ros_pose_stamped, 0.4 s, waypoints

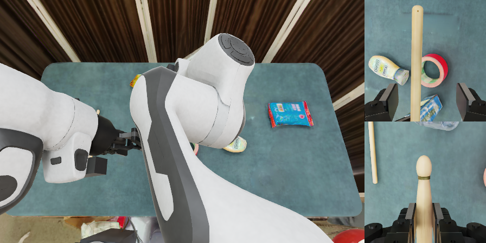R 434 32 303, -3 42 -91, 6 -90 -42, 15. L 330 85 375, 4 -40 -92, -12 91 -40, 54. Camera 220 -35 847, 37 2 -93, 7 -100 1
right_pose: {position: {x: 0.4343, y: 0.0320, z: 0.3029}, orientation: {x: -0.976, y: -0.033, z: 0.008, w: 0.217}}
right_gripper: {position: 0.0147}
left_pose: {position: {x: 0.3302, y: 0.0848, z: 0.3754}, orientation: {x: -0.063, y: 0.977, z: -0.204, w: 0.008}}
left_gripper: {position: 0.0536}

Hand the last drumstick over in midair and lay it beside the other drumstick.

right_pose: {position: {x: 0.4343, y: 0.0320, z: 0.3035}, orientation: {x: -0.976, y: -0.033, z: 0.008, w: 0.216}}
right_gripper: {position: 0.0002}
left_pose: {position: {x: 0.3310, y: 0.0725, z: 0.3734}, orientation: {x: -0.032, y: 0.975, z: -0.219, w: 0.006}}
